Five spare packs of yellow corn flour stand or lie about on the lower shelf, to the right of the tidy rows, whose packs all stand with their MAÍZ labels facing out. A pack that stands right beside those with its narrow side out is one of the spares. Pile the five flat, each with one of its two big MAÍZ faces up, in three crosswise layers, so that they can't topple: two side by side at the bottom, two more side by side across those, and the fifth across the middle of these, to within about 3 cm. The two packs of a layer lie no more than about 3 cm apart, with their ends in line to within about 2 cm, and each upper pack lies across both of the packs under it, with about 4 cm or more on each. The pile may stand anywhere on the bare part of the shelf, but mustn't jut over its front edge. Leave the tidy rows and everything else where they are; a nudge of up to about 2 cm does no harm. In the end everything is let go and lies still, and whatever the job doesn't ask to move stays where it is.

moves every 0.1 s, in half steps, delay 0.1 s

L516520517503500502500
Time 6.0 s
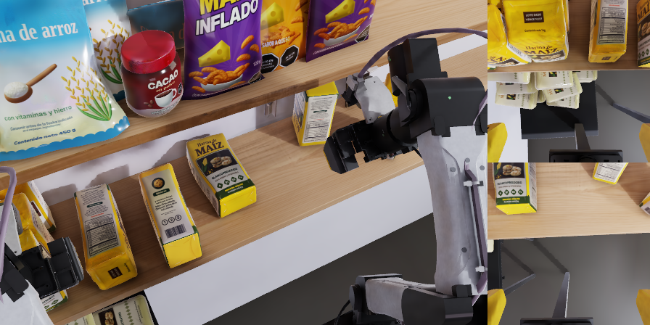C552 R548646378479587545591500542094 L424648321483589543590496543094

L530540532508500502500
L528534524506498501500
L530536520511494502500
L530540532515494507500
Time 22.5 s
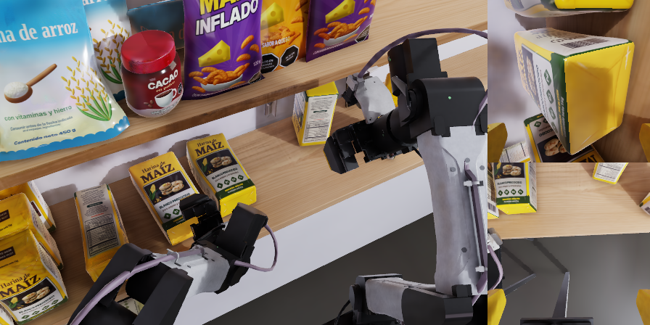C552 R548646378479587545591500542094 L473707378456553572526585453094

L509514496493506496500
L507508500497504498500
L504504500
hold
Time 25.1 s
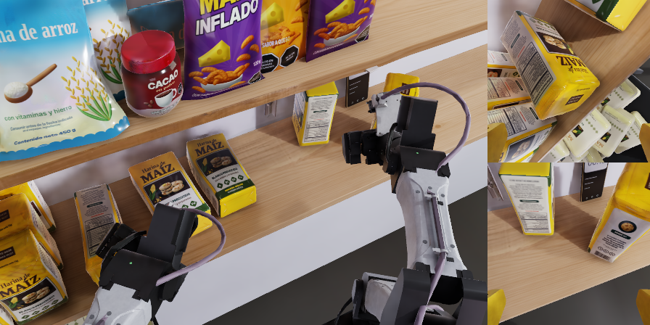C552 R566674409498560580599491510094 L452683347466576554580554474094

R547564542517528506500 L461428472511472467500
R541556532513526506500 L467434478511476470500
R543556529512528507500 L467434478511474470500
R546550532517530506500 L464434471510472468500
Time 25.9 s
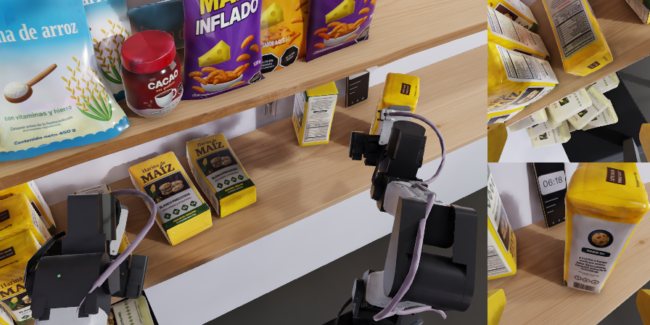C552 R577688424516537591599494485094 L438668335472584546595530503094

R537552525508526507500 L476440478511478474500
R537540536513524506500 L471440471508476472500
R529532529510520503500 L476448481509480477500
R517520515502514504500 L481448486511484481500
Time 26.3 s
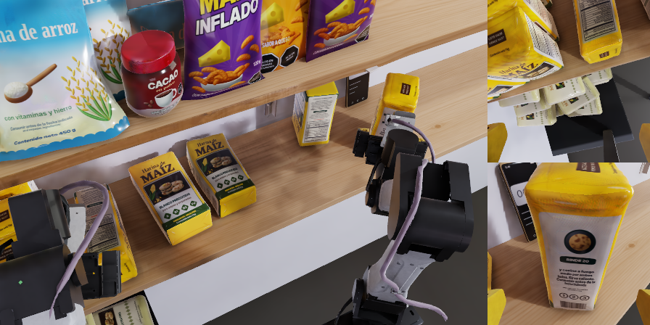C552 R583696429526530592596498474094 L432660328475587543596518521094

R509494508503508502500 L483454482510486480500
R504486509506504501500 L478450482509484482500
R501486510507504500500 L488460493510492487500
R501486510507502500500 L490466497509494489500
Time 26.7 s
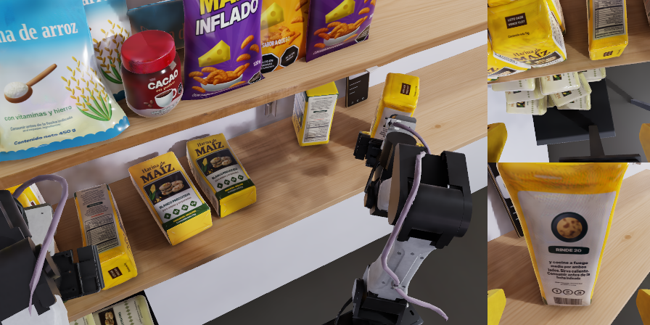C552 R584698429529531591595499470094 L428654324478588541594507534094

R500490507 L491468492508494491500
R500492507 L488468493507494492500
R500492507 L491470495506494494500
R501494505 L493472496506496494500
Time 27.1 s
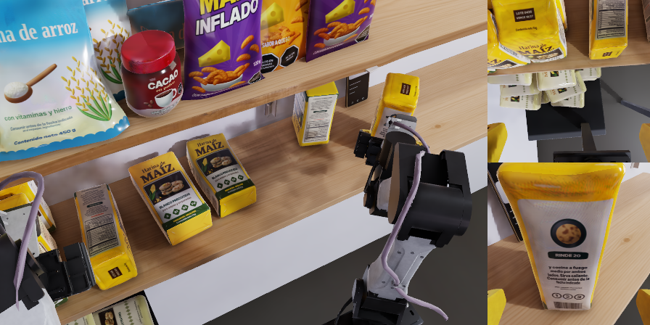C552 R585697430529530591595500469094 L426652322481589541592501539094

R501496503 L491472495506496494500
L489472495508494495500
L490474497507496497500
L494478499505498499500
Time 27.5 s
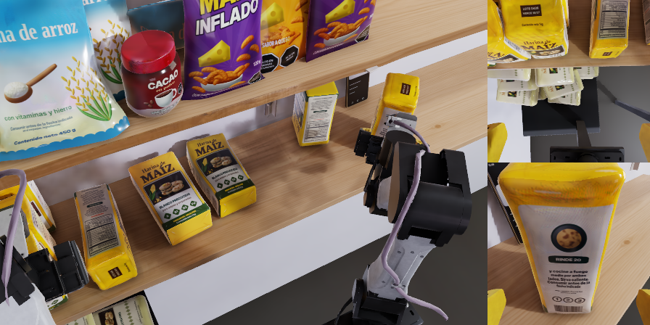C552 R585697431529529591595500469094 L425649320482589541590498543094

L496482502
L497486505
L498486503
L498486503
L498486503
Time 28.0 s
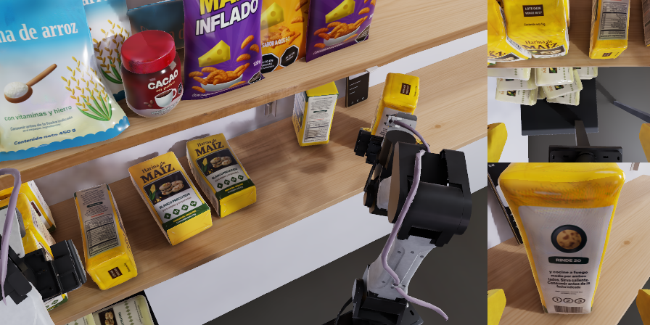C552 R585697431529529591595500469094 L425648320483589542590497544094

L496490502
L497494501
hold
hold
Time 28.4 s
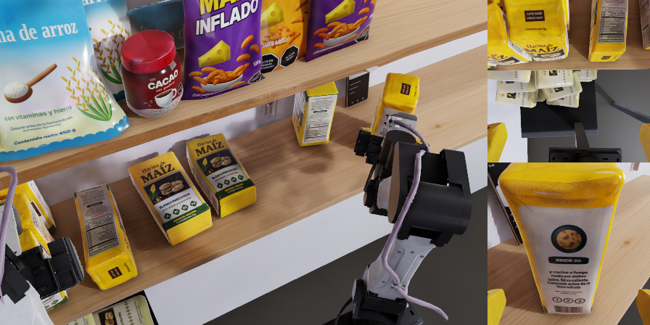C552 R585697431529529591595500469094 L425647320482589543590497544094

hold
hold
hold
R504506516
R507512530
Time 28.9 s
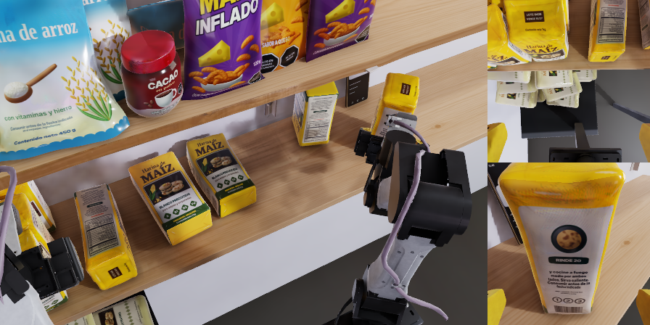C552 R585696431529528591595500469094 L425647320483588543590496543094

R512518542497502501500
R514522543
R515518544
R515520544
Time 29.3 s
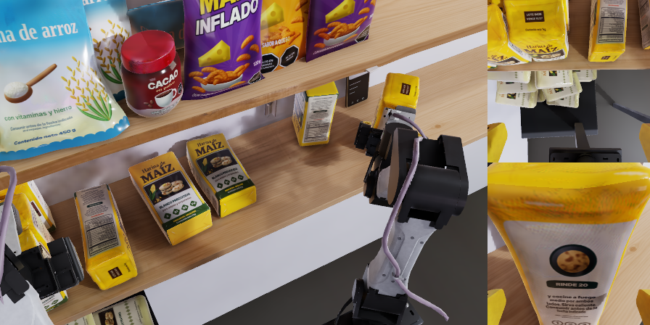C552 R586699438529529591595500469094 L425647320483589543590496543094

R514516534
R513514529
R508510514
R506508506
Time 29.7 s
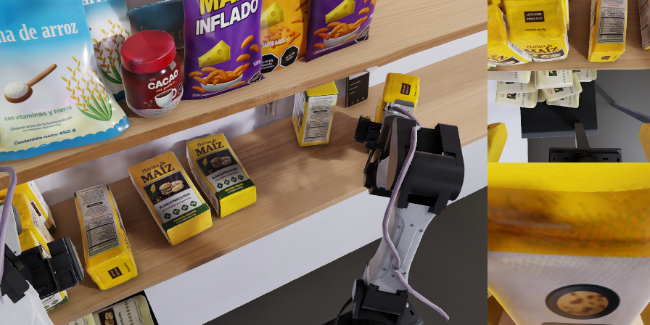C552 R588701445529529591595500469094 L425647320483589543590496543094

R505506499500500500460
R505506499500502500460
R501506498497500501460
R501506498497500501460
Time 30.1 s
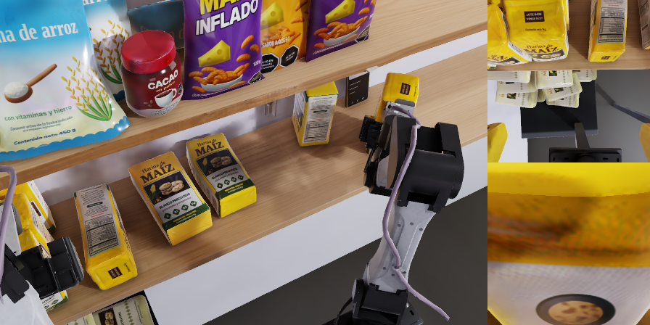C552 R588701445530528591595500469075 L425647320483589543590496543094

R501506498497500501460
R501506498497500501460
R501488498
R501470498
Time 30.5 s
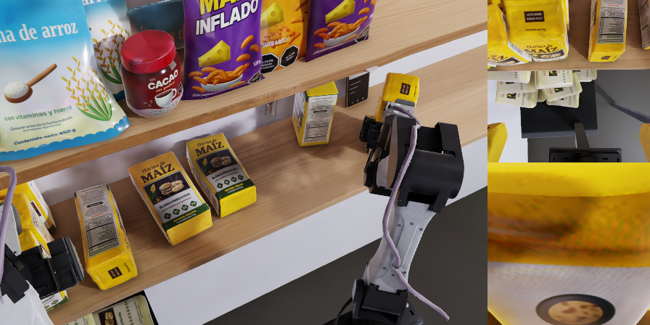C552 R588701445530529591595500469074 L425647320483589543590496543094

R501440498
R500416496
R500418496508500498490
R503424502516500496490
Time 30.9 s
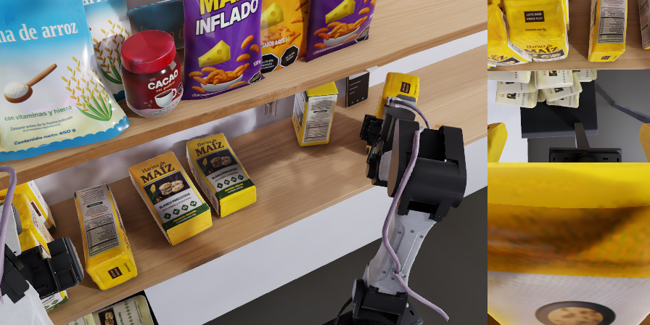C552 R588700444529537588595500469074 L425647320483589543590496543094

R505426508520500494490
R505426508520500494490
R505428508520500494490
R505426508520500494490
R505428508518500494490
R503430507518500494490
R504432509519500495490
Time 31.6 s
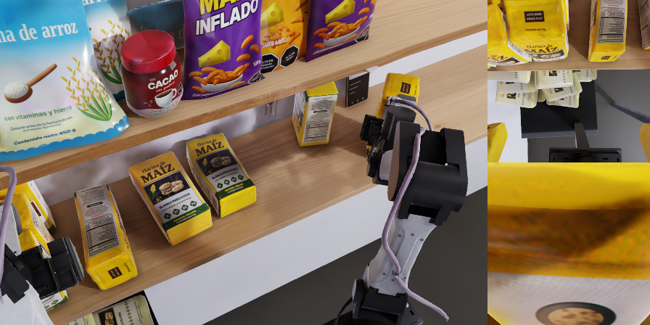C552 R588699443529539588595499469074 L425647320483589543590496543094

R505440510518500494490
R505456508514500497490
R503478507507502497490
R501490505
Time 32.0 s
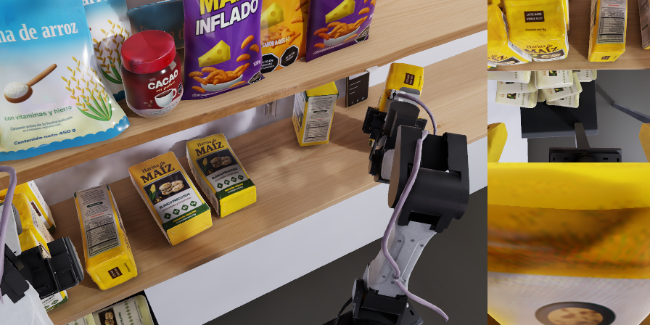C552 R588692444529532590595499469074 L425647320483589543590496543094

R501494505
R499496506
R482482487498494508490
R465468465493490515490
R468464469496492514490
